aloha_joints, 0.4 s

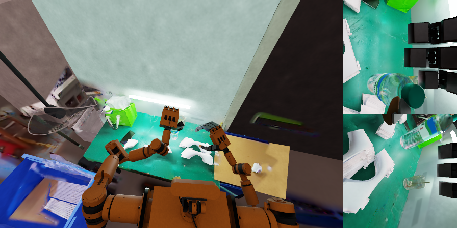R joints 111 -69 -107 -97 -43 -14 91, 505 -129 242, 1 51 -86, -98 16 8, 88, tips -131 -41 141, -192 -139 126, -170 -171 124, -144 -196 111. L joints -147 -83 -29 105 27 -78 129, 587 95 315, -3 4 -100, 73 68 1, 21, tips -131 63 127, -134 104 117, -91 113 118, -68 138 108. Camera -74 73 1258, 63 4 -78, 8 -100 1
[-2.572, -1.455, -0.502, 1.839, 0.470, -1.363, 2.257, 0.17, -0.131, 0.063, 0.127, -0.134, 0.104, 0.117, -0.091, 0.113, 0.118, -0.068, 0.138, 0.108, 1.938, -1.203, -1.864, -1.687, -0.758, -0.247, 1.582, 0.77, -0.131, -0.041, 0.141, -0.192, -0.139, 0.126, -0.170, -0.171, 0.124, -0.144, -0.196, 0.111]

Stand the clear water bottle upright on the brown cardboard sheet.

[-2.547, -1.577, -0.495, 1.768, 0.527, -1.330, 2.279, 0.16, -0.131, 0.063, 0.127, -0.134, 0.104, 0.116, -0.090, 0.112, 0.118, -0.068, 0.137, 0.107, 1.918, -1.708, -1.729, -1.496, -0.818, -0.221, 1.324, 0.92, -0.130, -0.037, 0.144, -0.212, -0.153, 0.118, -0.190, -0.185, 0.115, -0.163, -0.211, 0.102]
